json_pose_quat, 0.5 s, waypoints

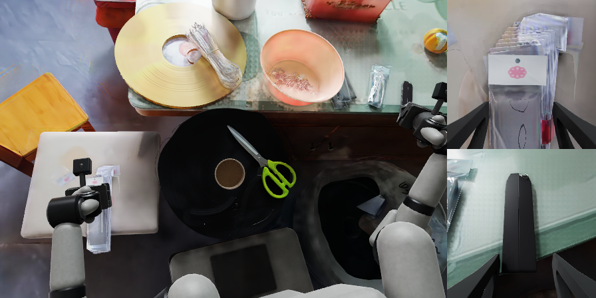R 424 -556 17, 65 -40 -64, -52 -86 1, 50. L 400 405 -155, 37 -2 -93, -5 -100 0, 60. Camera 150 173 719, 34 -18 -92, -22 -97 11
{"right": {"position": [0.424, -0.556, 0.017], "rotation": [0.117, 0.874, -0.240, 0.407], "gripper": 0.050}, "left": {"position": [0.400, 0.405, -0.155], "rotation": [0.004, 0.982, -0.023, 0.188], "gripper": 0.060}}

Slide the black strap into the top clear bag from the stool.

{"right": {"position": [0.425, -0.552, 0.015], "rotation": [0.113, 0.874, -0.237, 0.410], "gripper": 0.016}, "left": {"position": [0.402, 0.408, -0.154], "rotation": [0.000, 0.982, -0.024, 0.188], "gripper": 0.030}}
